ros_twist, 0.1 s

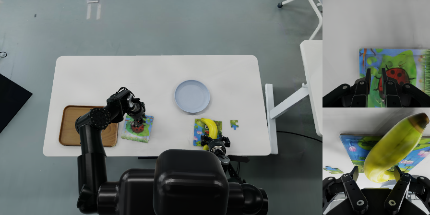R 313 -233 28, 67 -2 -74, 4 100 0, 73. L 379 133 42, -3 -25 -97, -99 16 -1, 21. Camera 20 29 1296, 32 1 -95, 3 -100 0

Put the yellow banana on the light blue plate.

right_twist: {linear: {x: 0.012, y: 0.001, z: -0.011}, angular: {x: 0.00, y: 0.00, z: 0.00}}
right_gripper: {position: 0.073}
left_twist: {linear: {x: 0.000, y: 0.000, z: 0.000}, angular: {x: 0.00, y: 0.00, z: 0.00}}
left_gripper: {position: 0.020}
